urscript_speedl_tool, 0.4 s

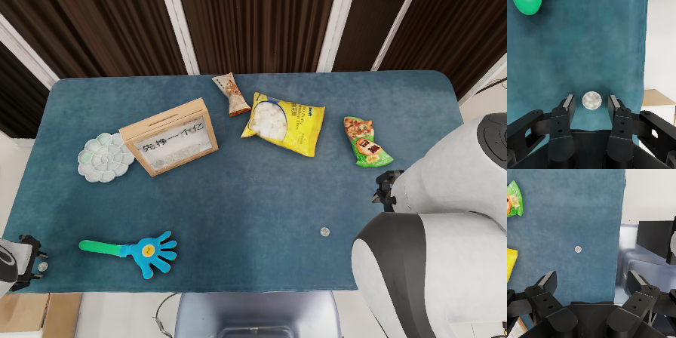R 216 562 131, 1 100 3, 5 3 -100, 85. L -599 870 98, -1 100 1, -4 1 -100, 40. Camera 892, -2 92 39, 100 2 0

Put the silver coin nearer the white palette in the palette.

speedl(in_tool([0.000, 0.000, 0.000, 0.00, 0.00, 0.00]), a=5) # right
rq_move(0) # right
speedl(in_tool([0.000, 0.000, 0.013, 0.00, 0.00, 0.00]), a=5) # left
rq_move(135) # left
